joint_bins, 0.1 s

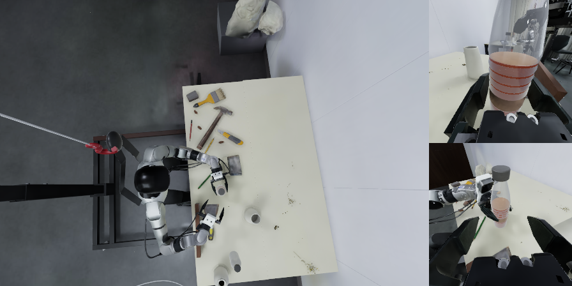R joints -22 -69 -19 -19 59 46 50, 285 -149 197, 50 79 -35, 84 -54 -1, 81. L joints -51 11 -17 20 -21 12 -54, 328 -91 130, 17 -99 -1, -99 -17 1, 55. Camera 283 -45 1360, 3 18 -98, 99 -11 1

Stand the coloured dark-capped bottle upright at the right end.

128 128 128 128 128 128 129 255 128 128 128 128 128 128 128 44
